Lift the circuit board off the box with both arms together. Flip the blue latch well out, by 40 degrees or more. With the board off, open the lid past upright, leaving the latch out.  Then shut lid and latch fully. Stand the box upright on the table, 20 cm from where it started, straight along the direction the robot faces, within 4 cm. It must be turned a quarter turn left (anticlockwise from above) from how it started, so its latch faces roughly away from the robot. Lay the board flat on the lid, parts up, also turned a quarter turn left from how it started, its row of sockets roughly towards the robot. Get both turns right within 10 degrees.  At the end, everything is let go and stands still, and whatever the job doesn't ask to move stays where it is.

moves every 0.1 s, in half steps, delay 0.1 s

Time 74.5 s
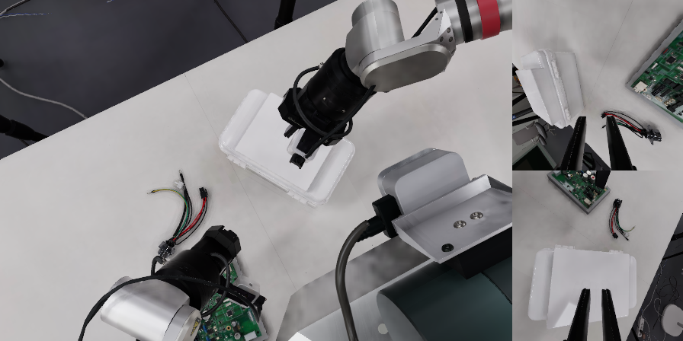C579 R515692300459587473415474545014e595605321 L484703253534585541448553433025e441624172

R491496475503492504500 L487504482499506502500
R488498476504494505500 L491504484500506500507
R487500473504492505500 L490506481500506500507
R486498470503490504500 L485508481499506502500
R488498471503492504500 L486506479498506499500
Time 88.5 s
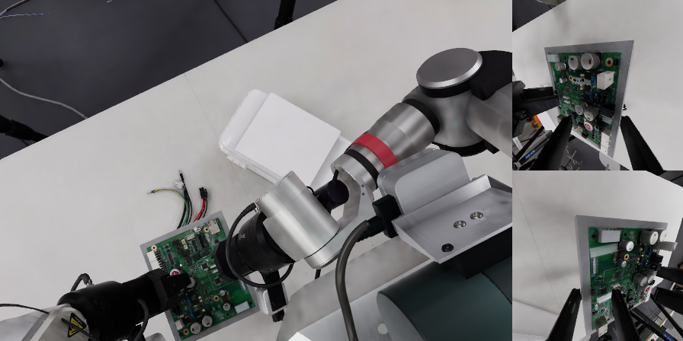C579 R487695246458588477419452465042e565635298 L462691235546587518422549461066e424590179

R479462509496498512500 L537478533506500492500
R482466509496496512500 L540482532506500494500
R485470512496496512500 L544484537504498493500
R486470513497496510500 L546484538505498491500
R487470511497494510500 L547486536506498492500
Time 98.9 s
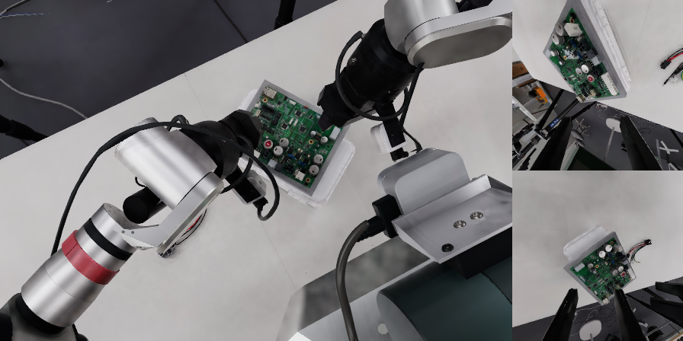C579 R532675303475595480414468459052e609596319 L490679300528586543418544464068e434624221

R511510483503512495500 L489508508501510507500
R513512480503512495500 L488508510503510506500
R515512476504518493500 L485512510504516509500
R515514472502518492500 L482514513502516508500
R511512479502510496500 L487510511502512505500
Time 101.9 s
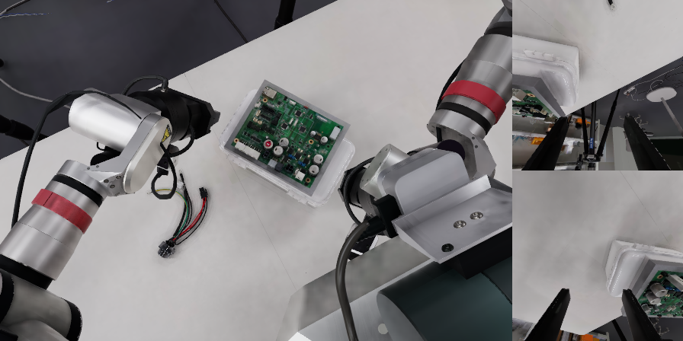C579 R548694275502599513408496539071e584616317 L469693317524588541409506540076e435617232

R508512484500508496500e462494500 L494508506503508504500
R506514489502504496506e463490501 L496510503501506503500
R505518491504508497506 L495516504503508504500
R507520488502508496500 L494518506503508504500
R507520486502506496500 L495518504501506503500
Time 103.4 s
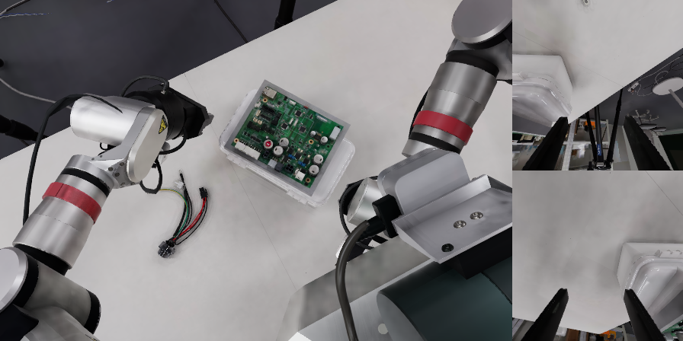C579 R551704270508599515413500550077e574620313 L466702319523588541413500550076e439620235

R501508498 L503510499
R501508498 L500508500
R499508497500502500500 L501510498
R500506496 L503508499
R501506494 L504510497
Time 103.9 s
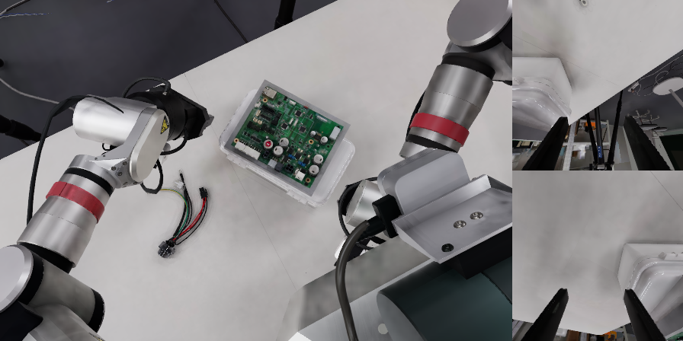C579 R551706270509598516414499551077e573621313 L466703320523588541413500550076e440621236

R500508496 L501510498
R502508496 L501510498
R502508496 L504510497
R503510495 L504510497
R501510494 L502510496
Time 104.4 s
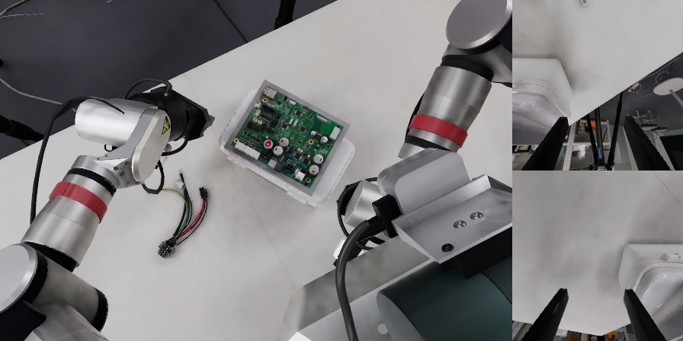C579 R551707270508598516414499551077e573622312 L466705320523588541413500550076e441622236

R501508494 L501510498
R502506496 L503510499
R502504496e511510497 L504508497
R502504496e511510497 L502504496
L502504496
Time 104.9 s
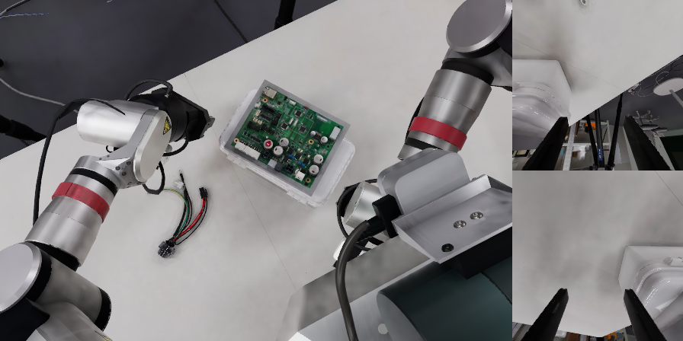C579 R551709270508598515414500551077e574623312 L466706320523588541413500550076e441623236

L501504498
L501504498
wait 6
R497508501 L503508499
R497516501 L504516497
R496522498 L506522497
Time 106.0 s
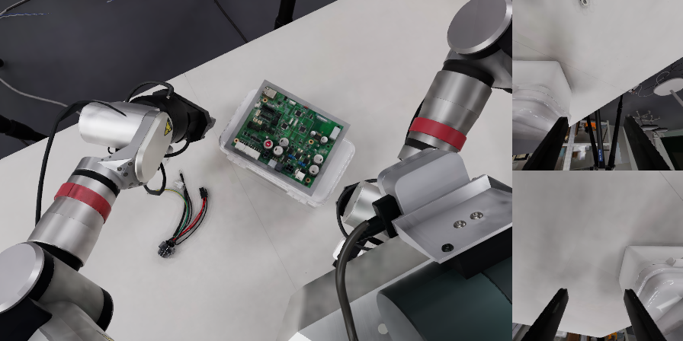C579 R550710270508598515414499551077e574624311 L467708319523588541413500550076e442624236

R498526499 L505526498
R497526501 L506528497
R498518499e516518491 L505520496
R493516501e517520489 L507516495
R490520506 L513518493
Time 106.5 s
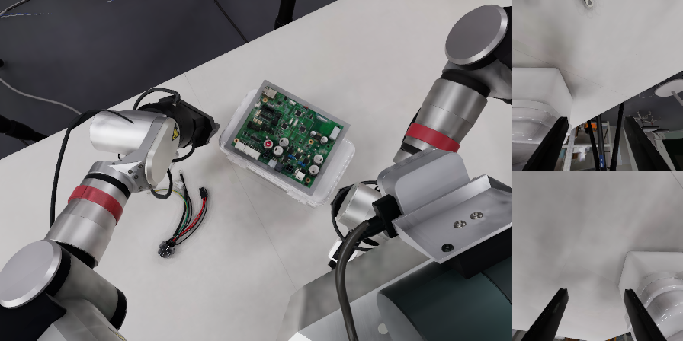C579 R549716270509598515414500550077e575627309 L469713319523588541413500550076e445626236

R485514510 L515516490
R484504509498498499500 L515508490
R488500519501494498500 L506500494503496499500
R490498527504490500500e509496505 L498498492501490498500
R490498531504490500500e513498505 L496500491498490499500
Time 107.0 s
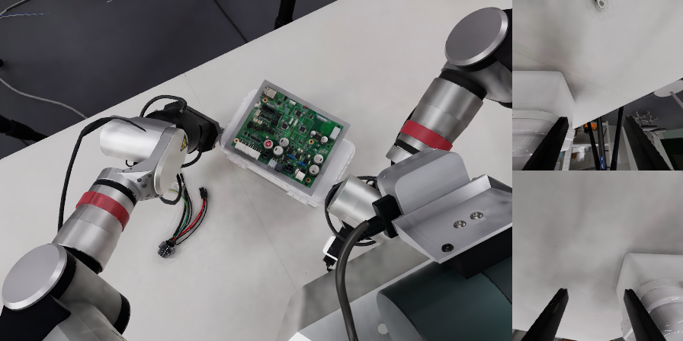C579 R548718273510598515411502546076e576627309 L470716317521588542411499546076e445628235

R491498534504492500500 L498500492500492500500
R492498536506490501500 L498500492500490500500
R490498540508488502500 L496500491499490497500
R490498540507488504500 L498500492499490497500
R488496539505490503500e517494507 L497500494499490497500
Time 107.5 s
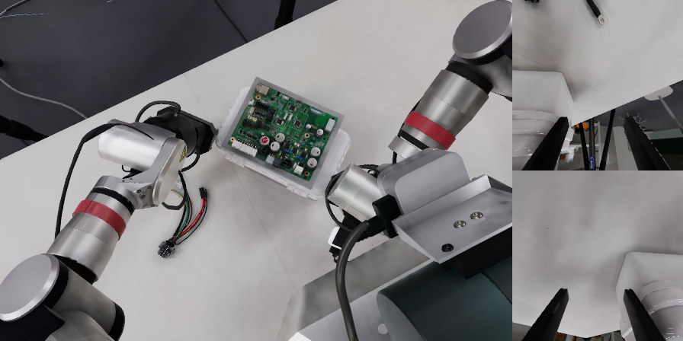C579 R548718280510598519407502538076e578626310 L466716315516588544407499537076e443628232

R487496541506490501500e518496505 L499500493499490497500
R487496538505490503500 L499500493500490500500
R487496538505488503500 L501500494500490500500
R485496528505492503500 L505500496
R486496527507494504500 L506500494499496497500
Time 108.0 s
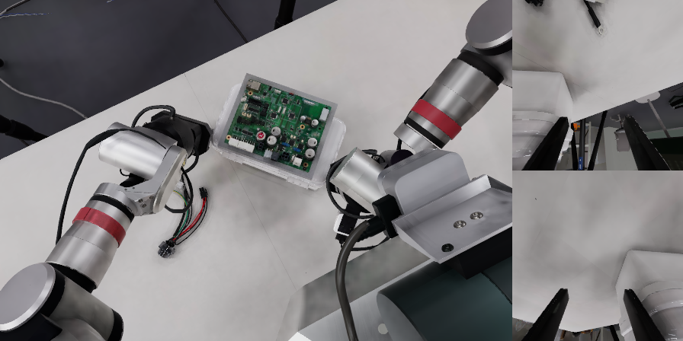C579 R549718287510597522404503529076e581624312 L464716314512588546404498528076e443629230

R485494533507490504500e514498503 L504500493499492497500
R484494539505488503500e519496503 L503500495499490497500
R483496536504490505500 L503498495499490497500
R482496525504494505500 L507498495
R483494527505492503500 L509498496501494498500
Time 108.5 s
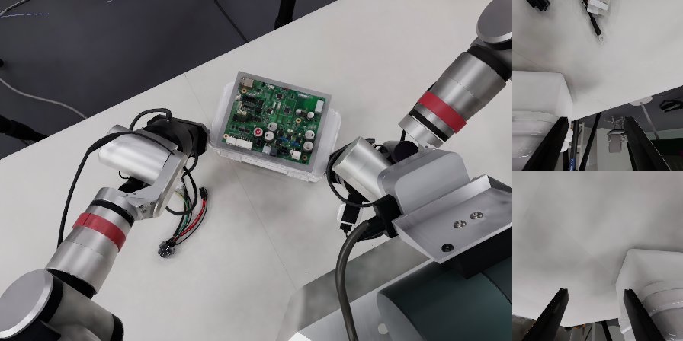C579 R548718293508596526402502522075e584623313 L461716313508588546402498520076e442630228

R482494534505488503500 L506500497501492498500
R482494538506488506500e514496503 L507500495502492496500
R480494537506488506500e518500500 L507498495500490496500
R482494525504494505500 L511498497499494497500
R481494524504492505500 L510498498501494498500
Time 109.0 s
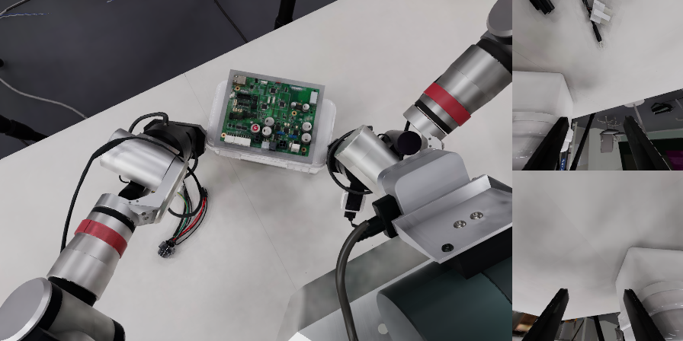C579 R548718300506595530401502513075e586622314 L460716312504588547401498512076e443631226

R480494530504490505500 L510498498501492498500
R479494536505488503500 L510498498499492497500
R479492536505488503500e512498502 L513498498500492496500
R481492524504492505500e517504498 L516498499502494496500
R482494522503494506500 L516498499502494496500
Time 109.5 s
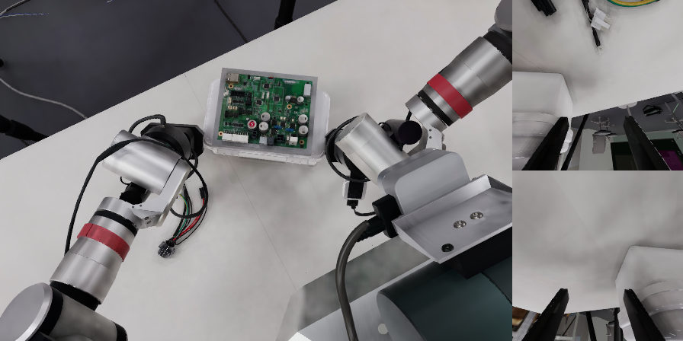C579 R547718307504594533400502505075e587621314 L458716311499588547400498503076e443632224

R480494525503490504500 L516498499502492496500
R478494533504488505500 L514498499502492496500
R478492533504488505500 L516498499500492496500
R476492533504488505500 L516498499500492496500
R476492533506488506500e512500499 L515496501502492496500
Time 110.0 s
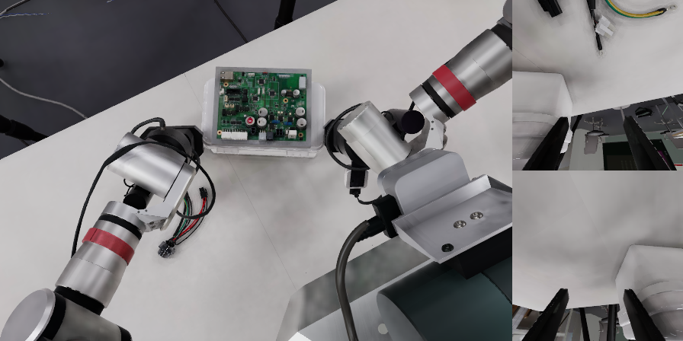C579 R546718313501594535400503496075e589619315 L457716309495588546400498494076e444634223

R474492532506488506500e515504497 L517496502502492496500
R476494528503490506500 L517498502502492496500
R474494527503488506500 L519496503502492496500
R473492529504488505500 L520496501502492496500
R472492531504488505500 L519496503502492496500
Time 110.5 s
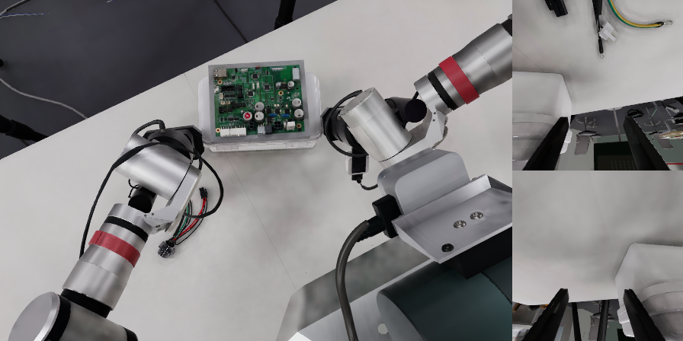C579 R544718321497592539401502486075e592619315 L456716308490588546401497484076e445635222

R473492529503486506500 L519496503503492495500
R474492527503486506500e509498500 L520496504503492495500
R472490528504488505500e507500499 L520496504502492496500
R473492526502490505500 L520496506502492496500
R471494525502488505500 L520496506502492496500
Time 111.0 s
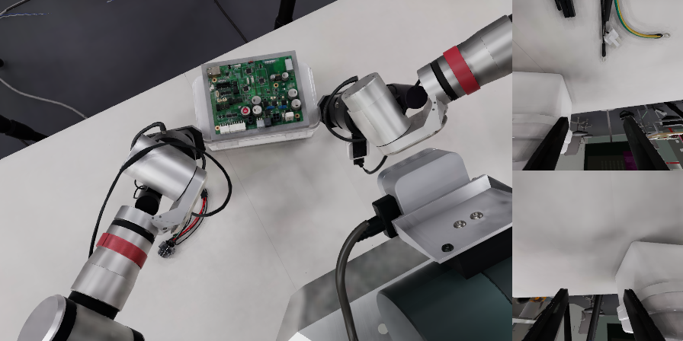C579 R542717328493591541403503477075e592618316 L456716307486588544403497474076e447637221

R474492515502492505500 L520494506502496496500
R475492514502492505500 L521494507503496495500
R472492519503488506500 L520494506505494496500
R471492525503486506500 L521494507504494497500
R471492525503486506500 L521496507502492496500
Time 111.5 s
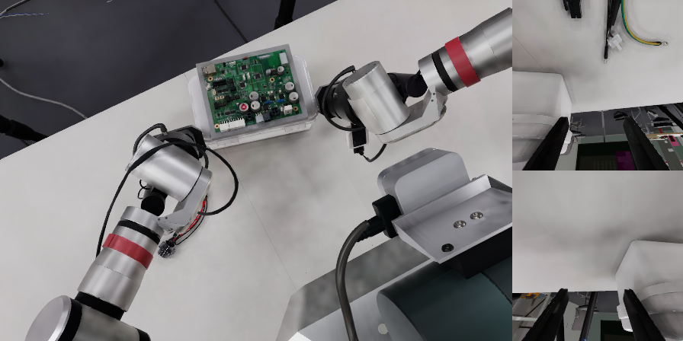C579 R540717334489590542405502469075e593616316 L455716307482588543406497467075e448638221

R475492514502492505500 L520496509503496495500
R476492512502490505500 L520494509503496495500
R470494518502488505500e503502499 L519494508503492495500
R471492521502488505500e501502498 L519494508504494497500e501496512
R480494512499492506500 L514494507e493492510
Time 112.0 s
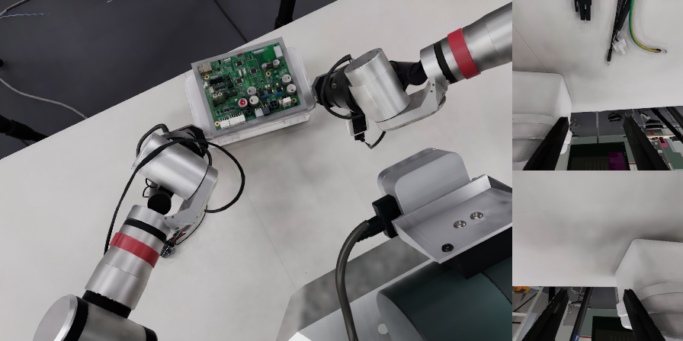C579 R538717341485589544407502462075e593616317 L456716306479588542409498459075e449639221

R486494504500494504500 L509494505504502497500
R497494505 L497494501
R507496508 L488494498
R518488505 L484486492
R528480499 L483480482
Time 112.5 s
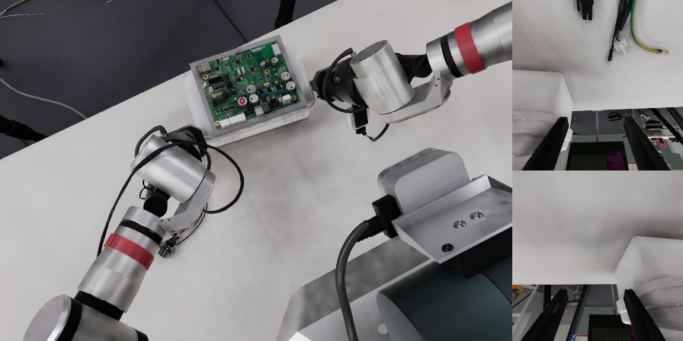C579 R539715342481588543409500460077e596613317 L455715305481588544408500461076e446636220

R530460486 L492458473e466476480
R530444477 L500440466e459470474
R527434476 L506434467
R525432475 L507434465
R517450482 L504450475
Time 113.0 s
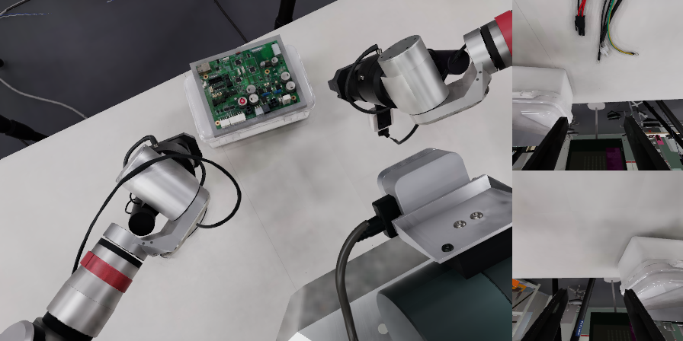C579 R547702337481588543409501459077e605605318 L455701297481588543408500461076e439631214

R510466489e525484495 L502466483
R505482496e516496495 L500482491
R504496497 L496494498
hold
hold
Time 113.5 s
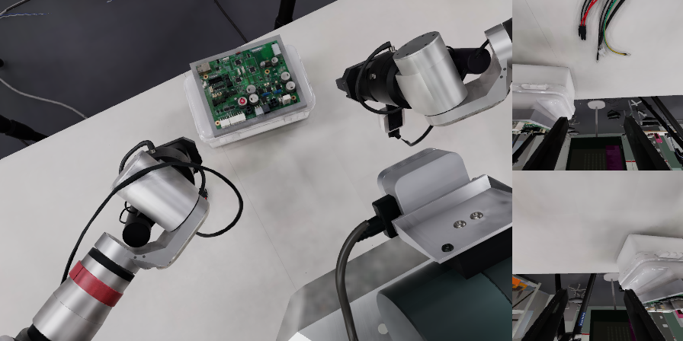C579 R548697335481588543409500459077e610602318 L456697295481588544408500461076e436629211

hold
hold
hold
hold
hold
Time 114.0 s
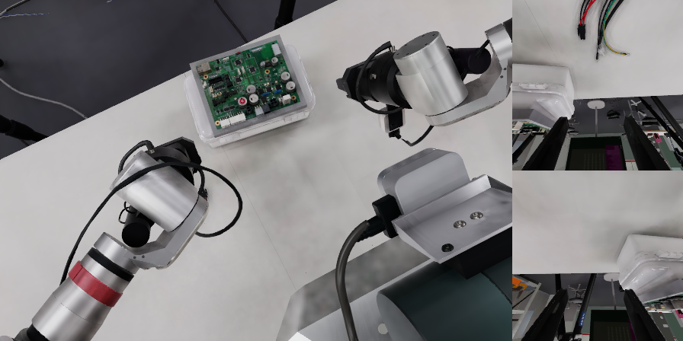C579 R548697335481588543409500460077e610602318 L455697295481588544408500461076e436629211

hold
hold
hold
hold
hold
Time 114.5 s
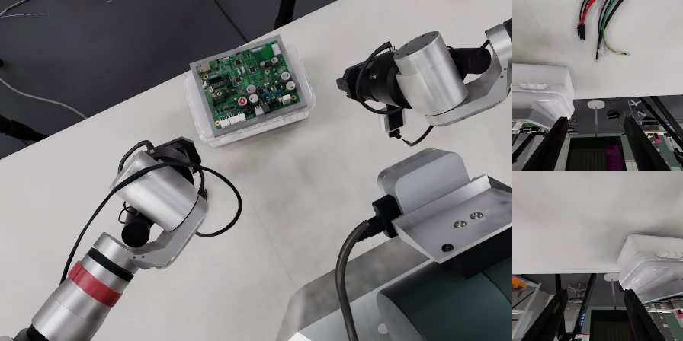C579 R548697335481588543409500460077e610602318 L455697295481588544408500461076e436629211

done
